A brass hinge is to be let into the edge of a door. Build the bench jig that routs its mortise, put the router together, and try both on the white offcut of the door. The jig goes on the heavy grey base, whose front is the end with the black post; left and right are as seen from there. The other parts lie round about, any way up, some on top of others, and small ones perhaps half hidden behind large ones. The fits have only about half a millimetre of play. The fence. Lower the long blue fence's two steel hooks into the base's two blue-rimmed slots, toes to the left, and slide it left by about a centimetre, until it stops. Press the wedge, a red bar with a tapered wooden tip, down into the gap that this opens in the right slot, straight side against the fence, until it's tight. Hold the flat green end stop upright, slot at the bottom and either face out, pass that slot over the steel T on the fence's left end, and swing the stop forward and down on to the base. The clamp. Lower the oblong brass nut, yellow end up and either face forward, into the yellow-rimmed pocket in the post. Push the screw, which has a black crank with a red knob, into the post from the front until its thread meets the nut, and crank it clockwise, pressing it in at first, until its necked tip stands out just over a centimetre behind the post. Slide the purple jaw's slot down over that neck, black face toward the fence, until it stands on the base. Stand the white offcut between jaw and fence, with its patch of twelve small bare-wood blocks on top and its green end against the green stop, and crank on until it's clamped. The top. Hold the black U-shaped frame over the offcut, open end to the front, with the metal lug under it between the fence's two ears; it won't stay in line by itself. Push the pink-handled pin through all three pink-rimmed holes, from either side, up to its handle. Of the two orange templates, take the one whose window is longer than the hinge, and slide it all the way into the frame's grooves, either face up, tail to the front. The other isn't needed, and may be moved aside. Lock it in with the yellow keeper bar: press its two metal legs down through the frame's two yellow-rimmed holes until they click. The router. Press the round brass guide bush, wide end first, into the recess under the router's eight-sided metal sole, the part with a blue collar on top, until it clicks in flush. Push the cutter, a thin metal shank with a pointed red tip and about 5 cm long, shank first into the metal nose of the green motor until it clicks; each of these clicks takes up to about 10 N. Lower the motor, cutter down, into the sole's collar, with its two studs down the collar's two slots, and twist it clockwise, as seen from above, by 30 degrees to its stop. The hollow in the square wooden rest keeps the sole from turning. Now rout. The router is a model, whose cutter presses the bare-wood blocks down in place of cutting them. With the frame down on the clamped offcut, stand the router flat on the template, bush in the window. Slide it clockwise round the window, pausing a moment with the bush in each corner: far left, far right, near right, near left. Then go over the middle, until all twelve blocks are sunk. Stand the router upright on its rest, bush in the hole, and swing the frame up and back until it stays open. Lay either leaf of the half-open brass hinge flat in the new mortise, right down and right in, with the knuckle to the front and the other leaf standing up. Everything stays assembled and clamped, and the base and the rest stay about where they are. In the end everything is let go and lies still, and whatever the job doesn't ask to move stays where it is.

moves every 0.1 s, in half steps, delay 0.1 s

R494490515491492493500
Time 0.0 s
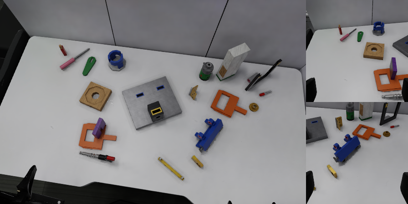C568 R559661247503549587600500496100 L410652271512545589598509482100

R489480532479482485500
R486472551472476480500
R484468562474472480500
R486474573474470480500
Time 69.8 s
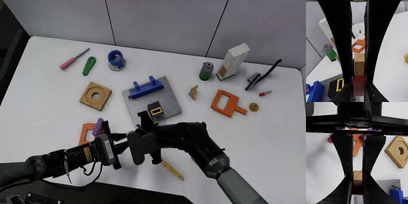C568 R482671292437576516472459587011 L484678295588525540528541413011

R502498502500500500490
R502500502500500500490
R500498500
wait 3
L500500500500500500514
L500500500500500500512
L500500500500500500509
hold
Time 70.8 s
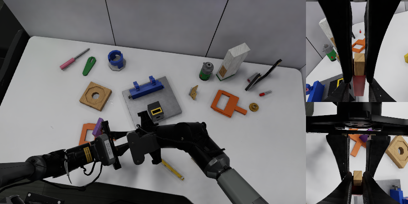C568 R482671292437576516472459587011 L484678295588525540528541413022

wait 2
L480496491
L461492484
L465484475502508502513
L483478468507516503513
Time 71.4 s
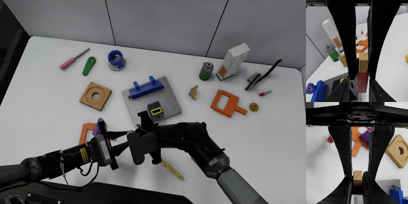C568 R482671292437576516472459587011 L482676295588524541529542414025

R521480494511510502490 L517472469513526504507
R542460485519520503490 L538476473515530506500
R548456484521524505490 L542482485515526506500
R556454482523526506490 L546480484517526505500
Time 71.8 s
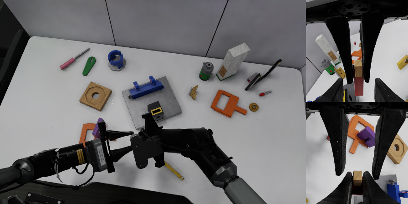C568 R486668290438575523477454586011 L485669290593520530517549415035

R561456478526528508490 L552480481519528507500
R553464479521524507490 L544488484515524508500
R557464476524524510490 L546490482518524509500
R560464474526526512490 L547490480520526509500
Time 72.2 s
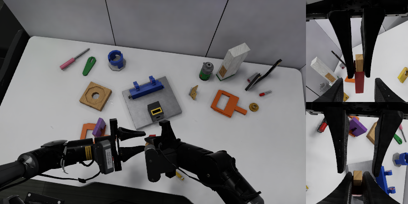C568 R495660286439568541490442581011 L493663288597517518505560420035

R551472477522522510490 L540494485516522510500
R551474477524522512490 L538494485518520509500
R549476476523520514490 L536496486518518509500
R549478476523520514490 L534496486518518509500
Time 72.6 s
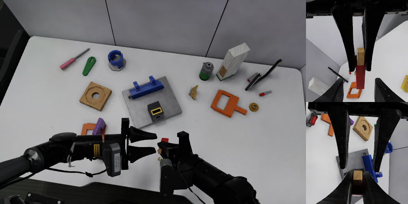C568 R504655282441558556502432573011 L500657285598516507494569428035

R534484484516514511490 L523504492512512508500
R528488487516512510490 L519506495510510509500
R526490487514510510490 L517508495507508507500
R526492487514510510490 L518508497507508507500
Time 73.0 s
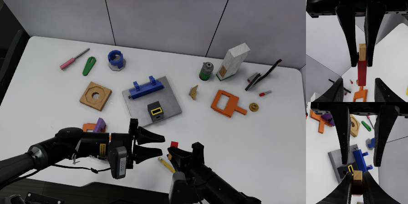C568 R509652278442549565511426566011 L505654282599516500488575435035

R523492490512508508490 L516510497507506507500
R519492493510508509490 L514510500507504507500
R517494493509508507490 L512512500505504507500
R519494493509508507490 L512512500505504507500
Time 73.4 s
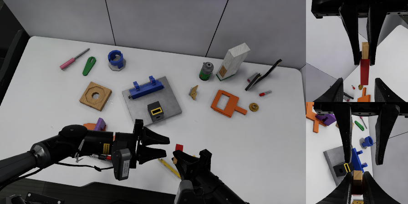C568 R512651276442544569516423562011 L507652281599517497485578440035

R519494493509508507490 L512512500505504507500
R513496496507506505490 L509514503503502508500
R508498499505504505490 L505518505501500508500
R506498501 L503520506499498506500
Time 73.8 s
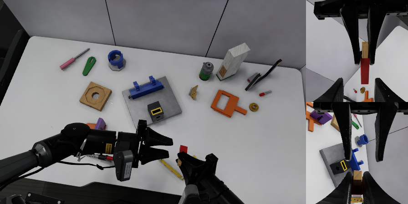C568 R515651275444540572520421559011 L509651280598517494483581444035

R504500499 L501522506497498507500
L501522508497498507500
R504500501 L501520508497498507500
L501516506
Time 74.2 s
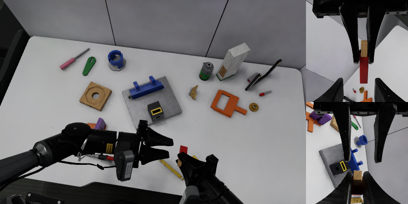C568 R515651275443539573520421558011 L509652280598518494481580443035

L501510504
L501504504
hold
hold
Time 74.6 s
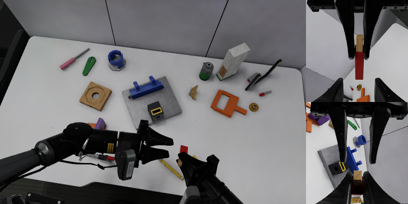C568 R515650275443538573521421557011 L509654281598520494480580443035

hold
hold
L512504502
L524506500
L524506500
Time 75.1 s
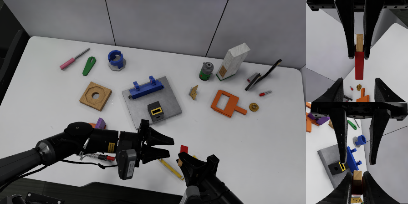C568 R515650275443538573521421557011 L510654281598521494480579443035

L524504498
L522502498
L522500498
L522500498
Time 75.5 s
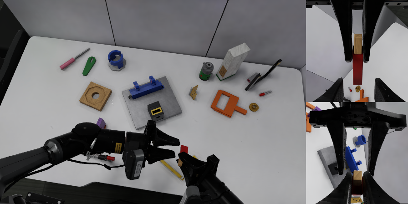C568 R515650275443538573521421557011 L514655281598521494479579442035

L514498498
L514498498
L516498497
L514498498
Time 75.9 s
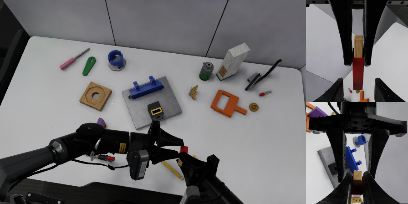C568 R515650275443538573521421557011 L516656281598521494479579442035

L512498498
L510498498
L506498499
L504498497
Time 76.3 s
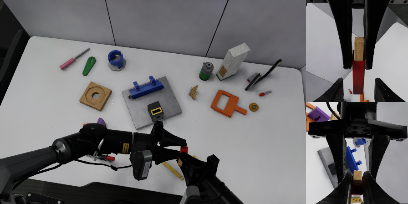C568 R515650275443538573521421557011 L518656281598521494479579442035

L502496498
L502496498
L502496498
hold
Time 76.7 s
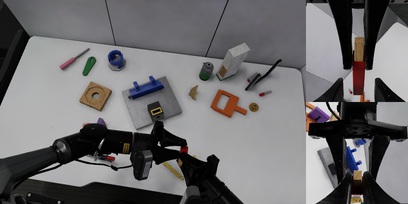C568 R515650275443538573521421557011 L518656281598521494480579442035

hold
L500498500500500498465
L500500500500500498465
L500500500500500500480
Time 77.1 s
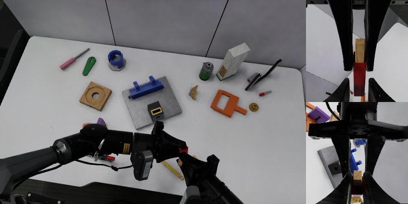C568 R515650275443538573521421557011 L518656281598520494480580443016

L500500498500500500490
L500500498498500500490
L500500500498500500490
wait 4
R500500500500500500514
R500500500500500500512
R500500500500500500508
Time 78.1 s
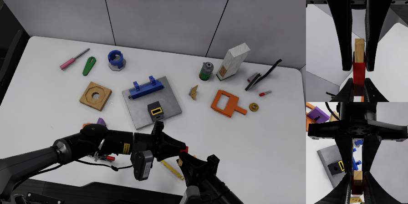C568 R515650275443538573521421557018 L518656281598520495480579442011

hold
hold
hold
R512492486
R524482472
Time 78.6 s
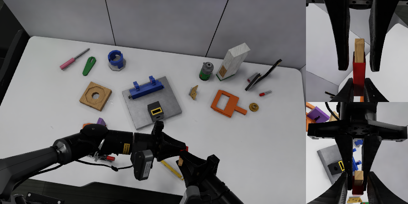C568 R515650275443537573521421557022 L518656281598520495480579441011

R539484469498506500500
R549490476498512500500
R557502503497526505500 L504518524510490509490
R563514526497536507500 L508536549517480517490
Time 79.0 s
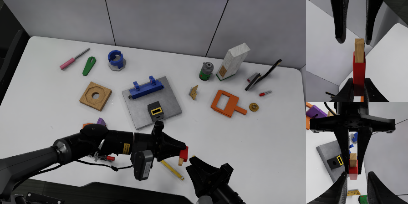C568 R522647271446536576526421555022 L518656281598521495480579442011

R569522539497542509500 L507554566520472525490
R572518545502544512500 L502560573521468529490
R572514543505544515500 L496562570520468533490
R572512541507544517500 L491562566518468535490
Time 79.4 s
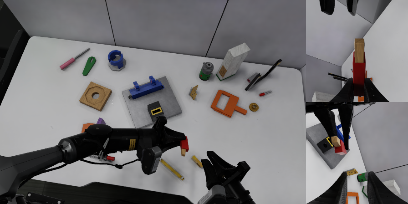C568 R533650276463535586542424549022 L519664291594533511477583449011

R569512537508540521500 L484564560516472536490
R568510533510538523500 L477566555513474538490
R552486544518532521500 L469566546511476541490
R534484535515516516500 L478544528507484527490
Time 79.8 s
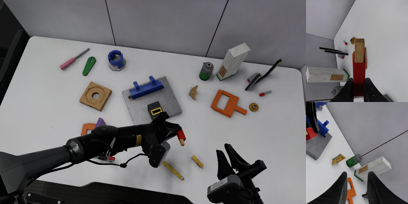C568 R544652281480527594561428534022 L516674300582549528467582454011

R526466544521514515500 L476544524507486527490
R518476534514502512500 L484528515503490518490
R510484525511498506500 L489520510502492514490
R493482532510484511500 L480530512501490520490
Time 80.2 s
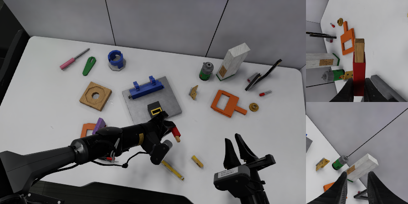C568 R549648287487517598570431521022 L513680304572559536459579454011

R481476546511476516500 L468544516503488532490
R465486544504464526500 L456558516501488542490
R457494536497460529500 L449562511500488549490
R459510519489460530500 L445562501498492551490
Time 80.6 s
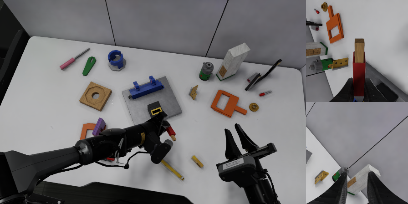C568 R548646293476512596573437526022 L508687306559569541449572453011

R461522509482462527500 L442560494496490549490
R467530497478464526500 L439554486494494550490
R470532491474468525500 L436550480492494548490
R481522493481478517500 L435546474488496549490
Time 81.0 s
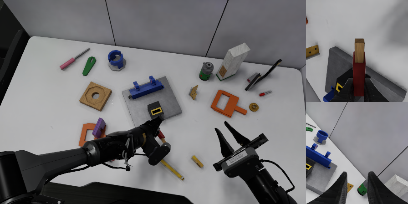C568 R543651295456516588575453546022 L499696305537583542433555450011

R488510498489488508500 L434544469486498549490
R496500503498494502500 L435538462484500549490
R499498504 L434534456482502548490
R499498504 L435528452480504548490
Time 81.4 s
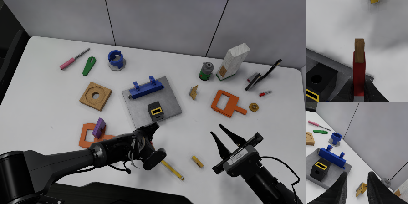C568 R541654294449519584574461554022 L490702301514592536422532447011

R501498504 L437524452479504544490
R501498504 L453516461483502533490
L464522469488502524490
L474526476491502518490
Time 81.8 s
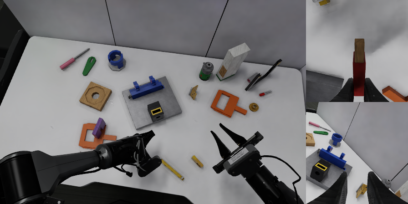C568 R541653294448519583574461555022 L482706295495596527416511446011

L476528480490502516490
L481522483492500513490
L484520487495500509490
L488520490497500507490
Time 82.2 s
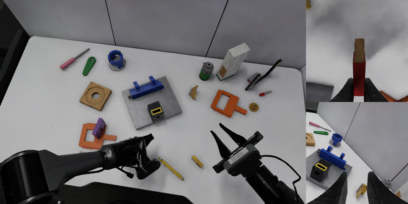C568 R541653294448519583574461555022 L480709293490597524416504447011

L491520493
L491524493
L491524493
L491524495
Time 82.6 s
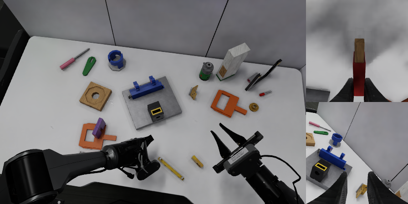C568 R541653294448519583574460555022 L479712292488597523415502447011

L491518497
L491512497
L491508497
L491508497
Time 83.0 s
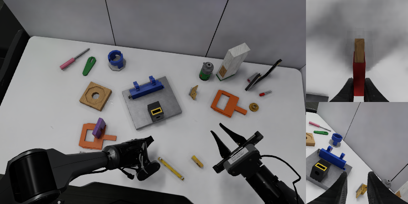C568 R541653294448519583574460555022 L479713292488597522416502447011

L491506497
L496504499
hold
hold
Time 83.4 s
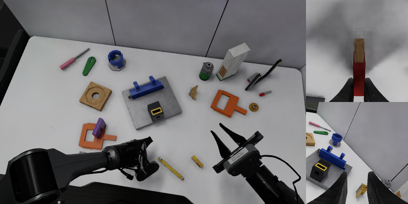C568 R541653294448519583574460555022 L478714292487597522416501446011

hold
L498504500
L498510500
L498512500
L498512500
L498510502
L498508502
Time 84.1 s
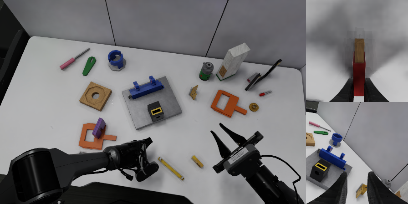C568 R541653294448519583574460555022 L478716291487597522415501447011

L498506502
L498504502
hold
hold
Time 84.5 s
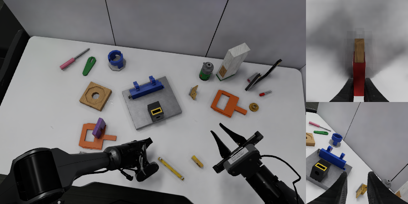C568 R541653294448519583574460555022 L478717291487597522415501447011

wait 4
L500500500500500500514
L500500500500500500509
L500500500500500500506
hold
hold
